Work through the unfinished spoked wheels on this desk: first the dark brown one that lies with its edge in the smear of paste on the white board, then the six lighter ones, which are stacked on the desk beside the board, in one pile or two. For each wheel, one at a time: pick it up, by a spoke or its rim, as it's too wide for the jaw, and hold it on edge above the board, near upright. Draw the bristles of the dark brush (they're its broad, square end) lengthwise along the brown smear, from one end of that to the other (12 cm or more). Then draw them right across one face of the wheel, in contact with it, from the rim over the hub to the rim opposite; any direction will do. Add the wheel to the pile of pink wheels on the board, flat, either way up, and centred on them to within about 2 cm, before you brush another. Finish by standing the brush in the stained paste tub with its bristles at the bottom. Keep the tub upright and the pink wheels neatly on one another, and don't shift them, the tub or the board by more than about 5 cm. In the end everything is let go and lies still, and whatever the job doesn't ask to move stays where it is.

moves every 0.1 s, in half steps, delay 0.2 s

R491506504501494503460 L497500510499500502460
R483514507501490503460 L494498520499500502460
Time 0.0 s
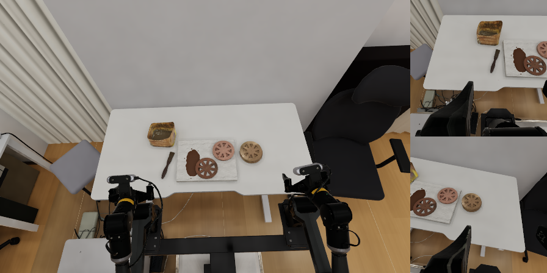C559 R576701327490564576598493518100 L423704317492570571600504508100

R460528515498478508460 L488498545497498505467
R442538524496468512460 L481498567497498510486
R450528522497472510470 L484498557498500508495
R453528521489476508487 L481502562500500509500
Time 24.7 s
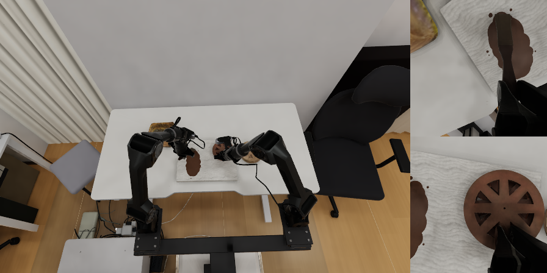C559 R514780383487591540598505520015 L458763375498600498586500449020

R504512513505502494490 L497504501
R504506513506502497490
R502502513506502497490
R502502513506502497490
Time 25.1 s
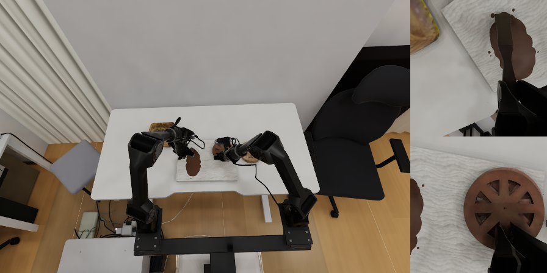C559 R514782384489591540598503520015 L457763375498600498586501449020

R503502511505502496490
R503502511505502496490
R503502511
R503500508
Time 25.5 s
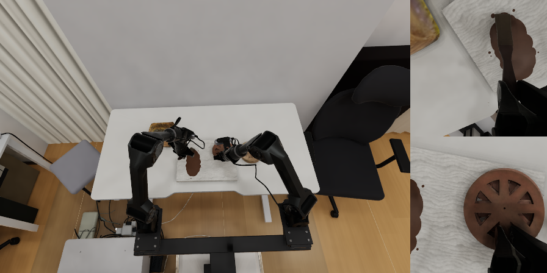C559 R514782384490591541598502520015 L457763375498600498586501449020

R503500506
R503500504
hold
hold
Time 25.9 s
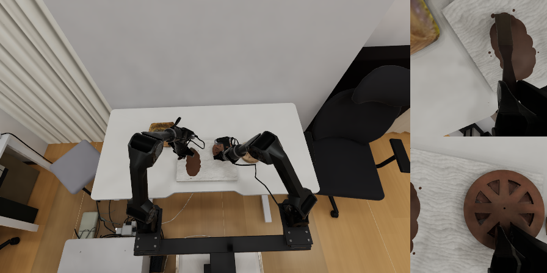C559 R515782385491590542598501520015 L457763375498600498586501449020

hold
R500498500500500500514
R500498500500500500508
R500486500502498501500
R500474500503498504500
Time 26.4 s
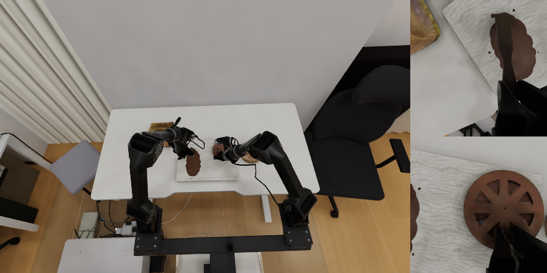C559 R515782385491590542598500519024 L457763375498600498586501449020

R530468498504494500500
R558466497504490497500
R579476496503490495500
R589482499502492496500
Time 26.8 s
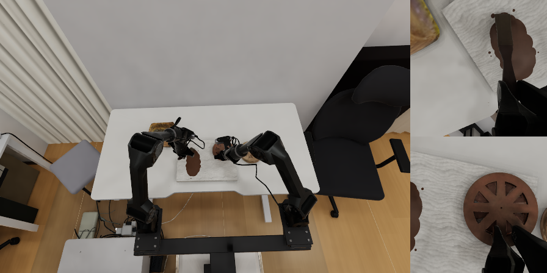C559 R517779385490590543598500522022 L457763375498600498586501449020

R583488496501492498500
R583488496
R583486496497496501500
R582486498
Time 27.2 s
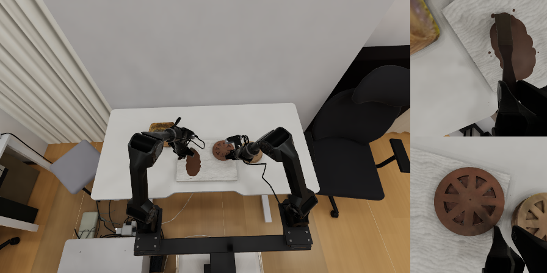C559 R531777385491590543597497526022 L457763375498600498586501449020

R581488497496500503500
R571494494
R562496494495502504500
R551496493
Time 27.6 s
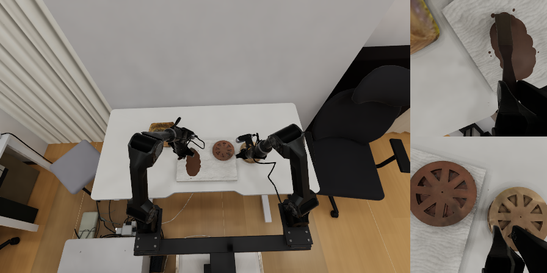C559 R546775385490590542596498526022 L457763375498600498586501449020

R532494494
R518504496
R511514497
R511518497
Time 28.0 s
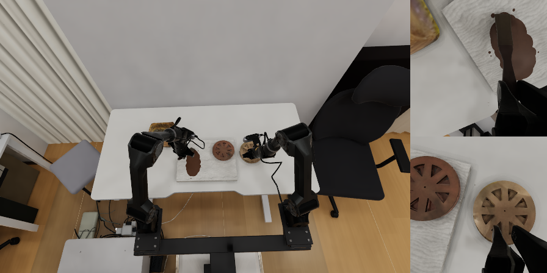C559 R551775385489590541597500526022 L457763375498600498586501449020

R512522495
R510522494497502501500
R509520496
R509520496
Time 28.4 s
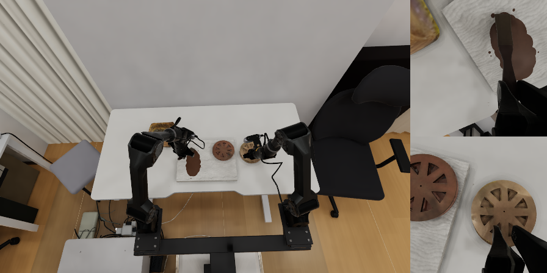C559 R552778385489590541597500526022 L457763375498600498586501449020

R508514497
R507508499
R504504500
R504502500
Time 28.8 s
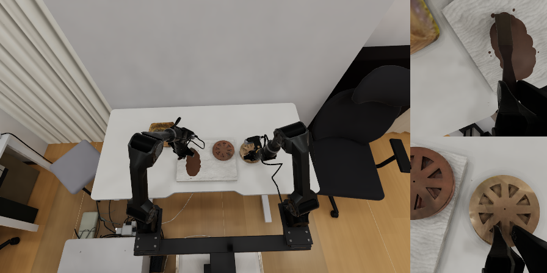C559 R553780384489591541597501526022 L457763375498600498586501449020

hold
hold
hold
hold
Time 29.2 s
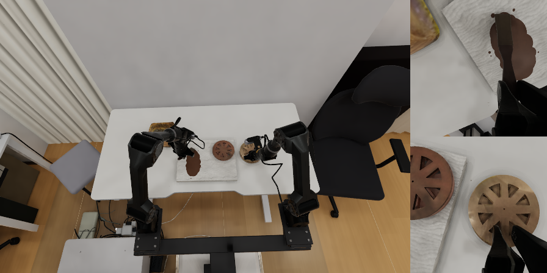C559 R553780384489591541597501525022 L457763375498600498586501449020

hold
hold
R502508501500502500500
R505514503
R505512503500504500500
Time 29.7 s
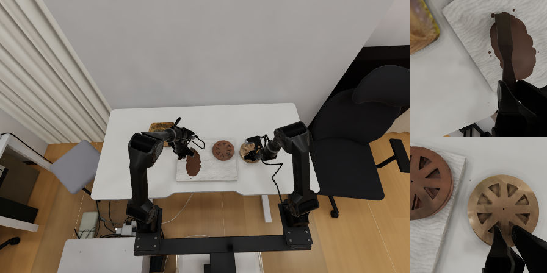C559 R554781384489591541597501525022 L457763375498600498586501449020

R504512505
R501514503
R501516503
R501516503
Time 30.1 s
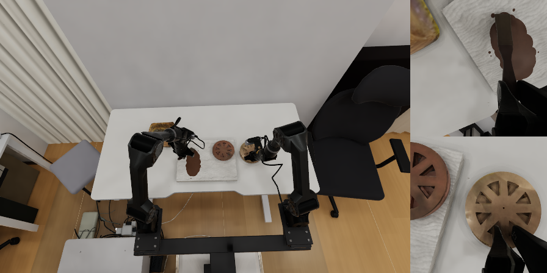C559 R554783384489591541597501524022 L457763375498600498586501449020

R500508504
R501502503
hold
hold
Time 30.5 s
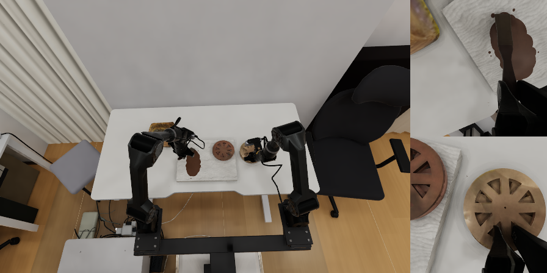C559 R555785385489591541597501524022 L457763375498600498586501449020

hold
R499500502500500500478
R499500502500500500478
R500500500500500500487
R500500500500500500487
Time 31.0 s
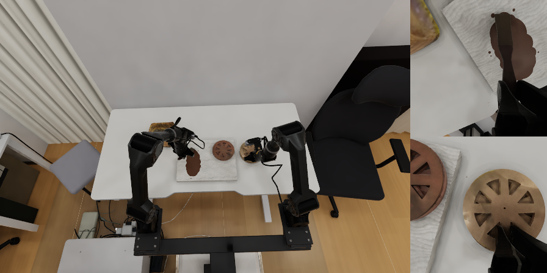C559 R555785385489591541597501523014 L457763375498600498586501449020

R500500500500500500487
R496486498
R495472497
R471460487487504502490
R450454474478508504490
R443460470475508505490
R435460468471510512490
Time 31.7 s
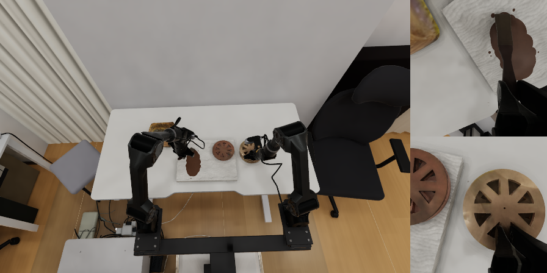C559 R553781385489591539598502522014 L457763375498600498586501449020

R429458467467512519490
R446468474474510516490
R446468474474512520490
R441466471470512523490
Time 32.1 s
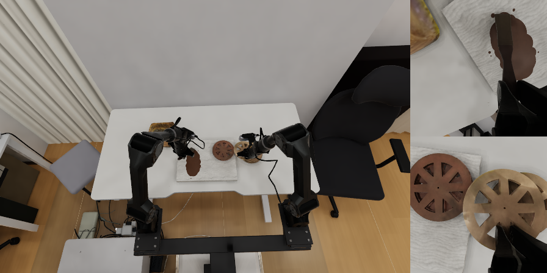C559 R542775381485596524598512513014 L457763375498600498586501449020

R433460469466512530490
R431458468465512532490
R433458469465510533490
R434458470465510536490
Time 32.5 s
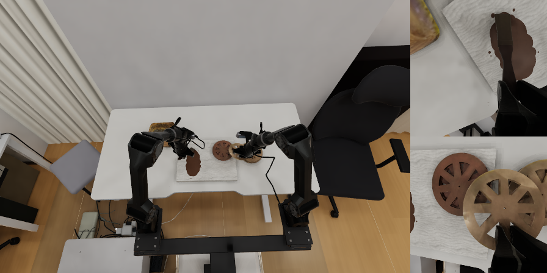C559 R535771378476596512597524504014 L457763375498600498586501449020

R440458473465510536490
R442460472465510536490
R442462472464508538490
R443466470464508538490
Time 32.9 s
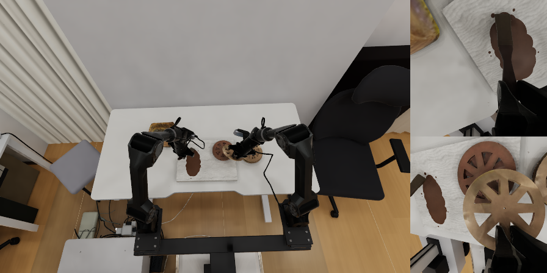C559 R525765374460591498591540491014 L457763375498600498586501449020

R445466471465506541490
R446466474465506541490
R445464476467504541490 L500508500
R445462476467504541490 L500516500
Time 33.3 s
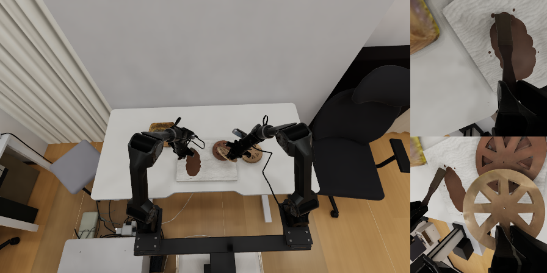C559 R517761371443580485581554476014 L457763375498600498586501449020

R445460476469504542490 L500526500
R447458477468504544490 L501532498
R454460480472504540490 L500524475
R459462483476502537490 L499514450
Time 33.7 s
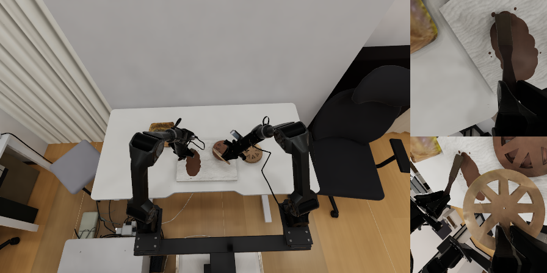C559 R509757368427564475568563463014 L457766375498600498586501449020

R472470488486500527490 L498506427
R481476493493500519490 L498504409
R489482494496500512490 L499502420
R493484496498498508490 L501500424
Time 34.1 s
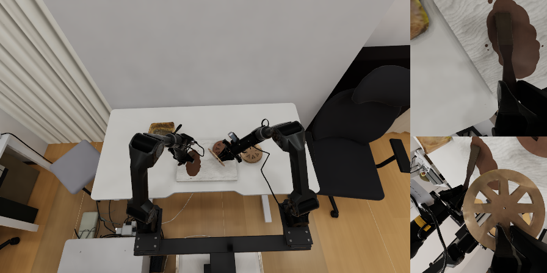C559 R504754366418550471558567454014 L457769368498600499587501450020

R494484495498498508490 L500500421
R494484495498498508490 L500500430
R493488496499498506490 L501498428500502500490
R496492498 L503498425
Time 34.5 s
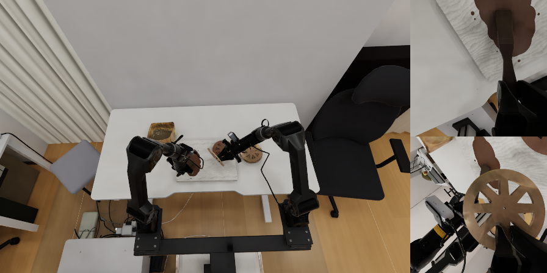C559 R504753366417548470556568453014 L456769352497600498587501450020

R498496499 L501498433
L502500431
L502500427
L503498438
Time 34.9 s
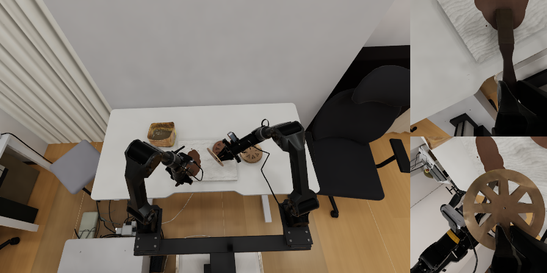C559 R503752365417546470555569453014 L456769341497600497586502450020

L515478472503506495490
L529458501506512489490
L545464530510522485490
L558478548512526486490
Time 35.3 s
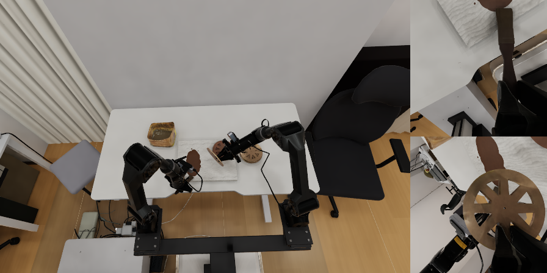C559 R503752365417546470555569453014 L457767334499600500585501447020

L553490546511522488490
L556494552513524489490
L557498550514526487490
L554498548513524489490
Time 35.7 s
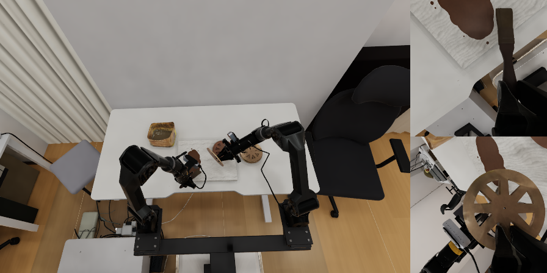C559 R503752365417546470555569453014 L464764341506600505578499437020

L549496544513520489490
L543496538511516492490
L539494534511514492490
L534494529508512493490
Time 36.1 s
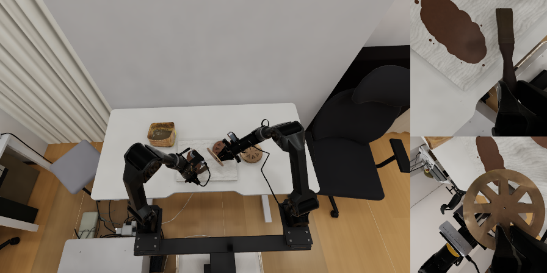C559 R503752365417546470555569453014 L471765347511599509570499428020

L526494520507508495490
L523490516505504496490
L520488513
L520486513
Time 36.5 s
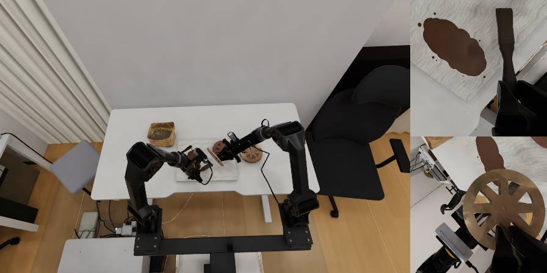C559 R503752365417546470555569453014 L474764351514598512566500424020

L517484511
L516484508500502500490
L516484508
L513488505
